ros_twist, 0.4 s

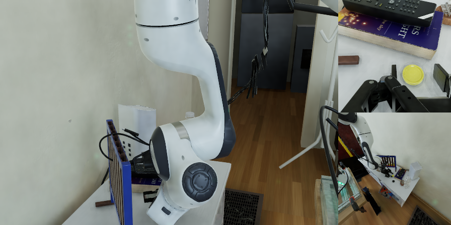R 464 -227 23, 47 -67 -57, -82 -58 0, 56. Camera 164 537 524, 33 -89 -30, -94 -35 0

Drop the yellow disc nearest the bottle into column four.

twist: {linear: {x: -0.002, y: 0.000, z: 0.000}, angular: {x: -0.01, y: -0.01, z: 0.00}}
gripper: {position: 0.044}
